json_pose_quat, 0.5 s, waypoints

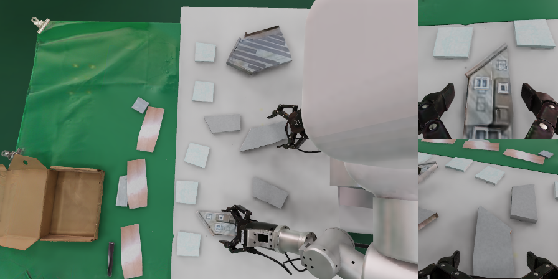R 68 -113 38, 61 22 -76, 35 -94 0, 105. L 223 226 35, 65 1 -76, 1 -100 0, 94. Camera 279 105 990, 2 -18 -98, -100 -9 0
{"right": {"position": [0.068, -0.113, 0.038], "rotation": [0.060, -0.924, -0.166, -0.340], "gripper": 0.105}, "left": {"position": [0.223, 0.226, 0.035], "rotation": [0.004, -0.939, -0.002, -0.344], "gripper": 0.094}}

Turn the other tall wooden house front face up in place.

{"right": {"rotation": [0.059, -0.924, -0.167, -0.339]}, "left": {"position": [0.223, 0.224, 0.045], "rotation": [0.003, -0.939, 0.000, -0.345], "gripper": 0.095}}
